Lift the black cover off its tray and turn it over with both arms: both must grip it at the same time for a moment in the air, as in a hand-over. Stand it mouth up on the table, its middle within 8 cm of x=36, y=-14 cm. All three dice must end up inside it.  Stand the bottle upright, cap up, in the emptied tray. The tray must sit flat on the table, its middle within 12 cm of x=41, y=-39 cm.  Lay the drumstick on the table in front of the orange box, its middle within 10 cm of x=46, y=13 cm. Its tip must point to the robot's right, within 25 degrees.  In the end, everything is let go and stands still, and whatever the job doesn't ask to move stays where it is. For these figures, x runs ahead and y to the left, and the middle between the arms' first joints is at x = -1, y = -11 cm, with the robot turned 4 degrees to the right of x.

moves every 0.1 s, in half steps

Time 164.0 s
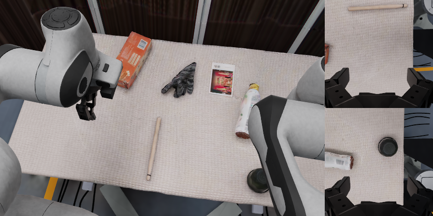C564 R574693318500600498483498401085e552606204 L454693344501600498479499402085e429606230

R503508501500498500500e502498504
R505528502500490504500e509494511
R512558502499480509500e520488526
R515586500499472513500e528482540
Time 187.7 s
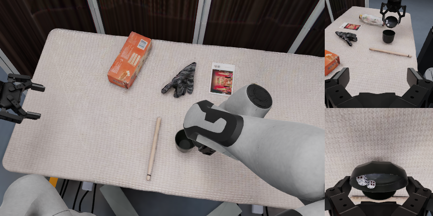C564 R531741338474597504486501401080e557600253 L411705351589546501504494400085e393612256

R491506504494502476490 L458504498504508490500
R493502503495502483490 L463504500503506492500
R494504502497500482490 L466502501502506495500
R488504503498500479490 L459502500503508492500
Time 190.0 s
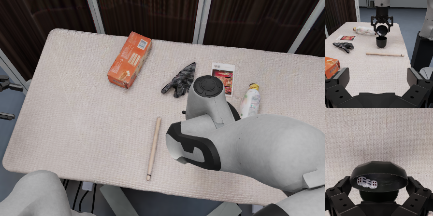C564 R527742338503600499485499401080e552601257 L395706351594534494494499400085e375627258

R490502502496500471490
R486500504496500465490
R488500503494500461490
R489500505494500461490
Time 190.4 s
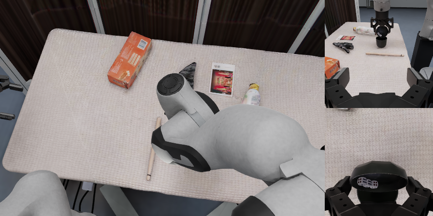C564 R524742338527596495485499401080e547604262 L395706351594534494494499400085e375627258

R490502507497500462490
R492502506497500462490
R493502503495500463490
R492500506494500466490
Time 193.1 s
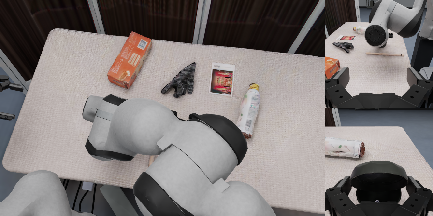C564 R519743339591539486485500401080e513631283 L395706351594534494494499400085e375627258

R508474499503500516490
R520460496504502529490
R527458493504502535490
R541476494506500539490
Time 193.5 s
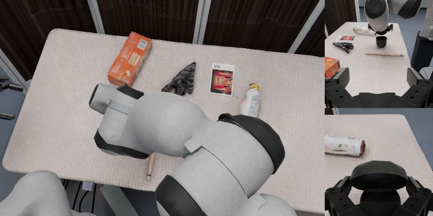C564 R523735340581558488485500401080e524619277 L395706351594534494494499400085e375627258

R549488492506500539490
R560508492505500537490
R563512495505500537490
R563516495506500539490
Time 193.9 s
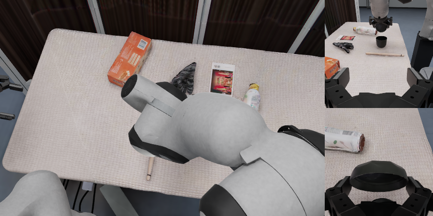C564 R534736339562578491485500401080e540607267 L395706351594534494494499400085e375627258

R562514493506500539490
R562512493506500539490
R561512496506500539490
R561512496506500539490
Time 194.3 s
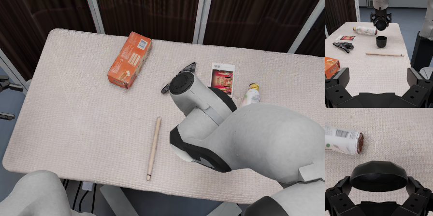C564 R547738338538592494485500401080e553602258 L395706351594534494494499400085e375627258

R563512495506502539490
R561512496506502539490
R559510497506500539490
R560510498506500539490
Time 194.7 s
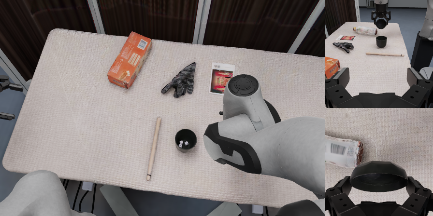C564 R561741337512599498485500401080e561600253 L395706351594534494494499400085e375627258

R558510497506500539490
R558510499506500539490
R558508499506500539490
R559510501506500539490
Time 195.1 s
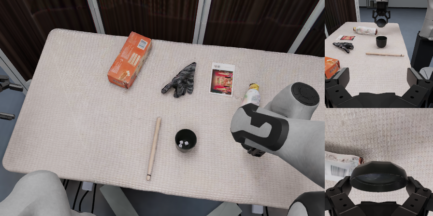C564 R573743336484599503484500401080e565600253 L395706351594534494494499400085e375627258

R560510503506498539490
R558514504506498541490
R558516504506500541490
R552526504506500539490
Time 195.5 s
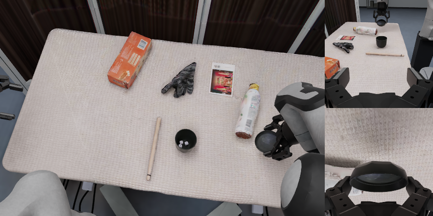C564 R585746335458590507485500401080e566604264 L395706351594534494494499400085e375627258

R546534506506500539490
R537544506505500537490
R534544507505500533490
R518528507504500520490
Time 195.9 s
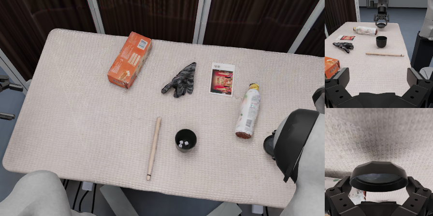C564 R593754335438578509485499401080e570613282 L395706351594534494494499400085e375627258

R508522509504500514490
R505520507503500512490
R510526504501500513490
R510522504501500508490
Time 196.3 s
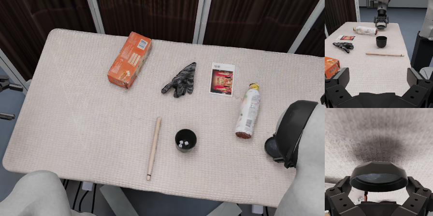C564 R595758335432573510485499401080e573619289 L395706351594534494494499400085e375627258

R501512508
R496510506
R499516503
R502518504
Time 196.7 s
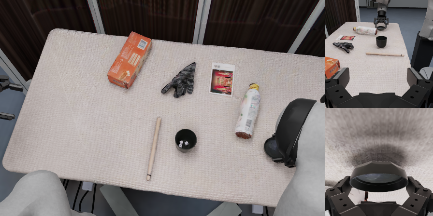C564 R595761335431572510485500401080e574621291 L395706351594534494494499400085e375627258

R502518506502500504490
R501514506
R499508503
R499502503
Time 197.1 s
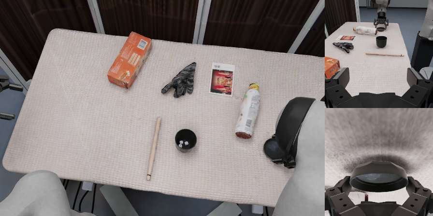C564 R595763335430571510485500401080e575623293 L395706351594534494494499400085e375627258

R498498505
R497500503
R497500503
hold
hold
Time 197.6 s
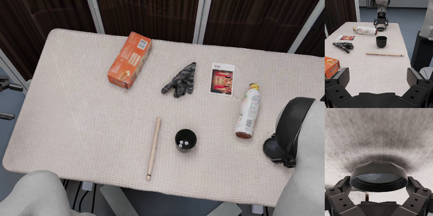C564 R595763336430571510485500401080e575623293 L395706351594534494494499400085e375627258

hold
hold
hold
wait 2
R501500502500500500514
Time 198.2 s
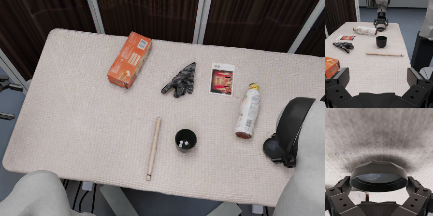C564 R595763336430571511485500401080e575623293 L395706351594534494494499400085e375627258

R500500500500500500505
R500500500500500500505
hold
R514478496
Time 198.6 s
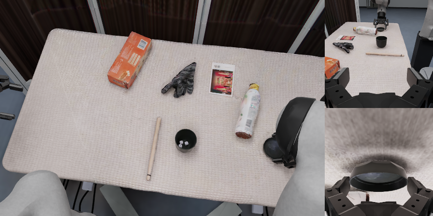C564 R595763336430571511485500401085e575622292 L395706351594534494494499400085e375627258

R526454495
R529428501499490498500
R521418508501480497500
R500430520501468493500
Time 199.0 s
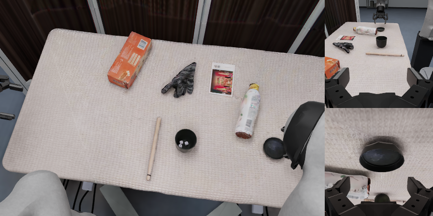C564 R600749337431572505495502400085e575618287 L395706351594534494494499400085e375627258

R490442524501464493500
R487448525501462493500
R490448528502462495500
R490454533504462494500
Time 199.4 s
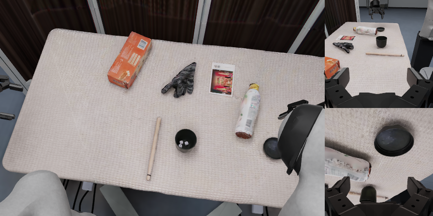C564 R597738343435575488522504403085e572616285 L395706351594534494494499400085e375627258

R485464537503462492500
R482478545503462492500
R482486549501462493500
R484496555501462493500
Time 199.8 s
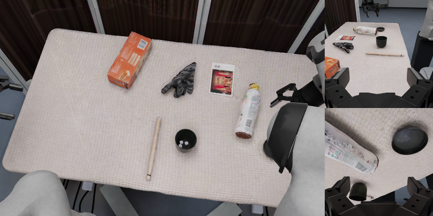C564 R593734353444579473549505413085e569618289 L395706351594534494494499400085e375627258

R485500556503462492500
R481500558503462492500
R480498556501462493500
R483502557501462493500
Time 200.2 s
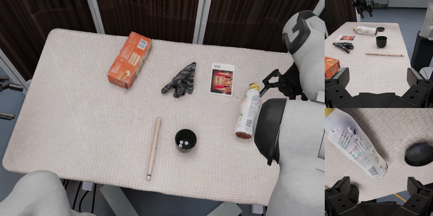C564 R589734365457582462571504430085e566625296 L395706351594534494494499400085e375627258

R484508559503462492500
R484514555504464494500
R485514547502466495500
R492510532500478496500
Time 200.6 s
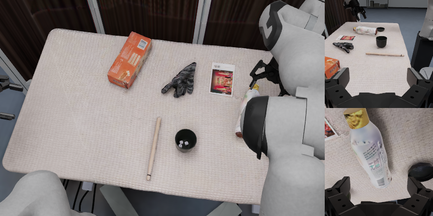C564 R585737375471584455586503449085e563633303 L395706351594534494494499400085e375627258

R496510526500482496500
R496508521503484497500
R495510524502484495500
R495510519500486496500
